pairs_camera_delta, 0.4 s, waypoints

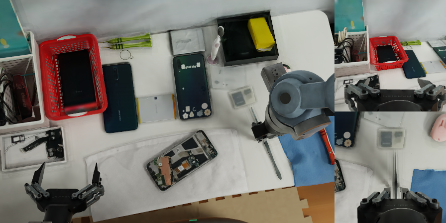R 220 60 1065, 0 28 96, 95 -30 9, 21. L -195 103 953, 1 -65 76, 100 1 -1, 104. Camera 1054, 0 -28 -96

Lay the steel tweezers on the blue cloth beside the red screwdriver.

R: position x=+0 y=+0 z=+2 rotation rx=+0.1 ry=+0.0 rz=+0.0 grip=-3 | L: grip=-4
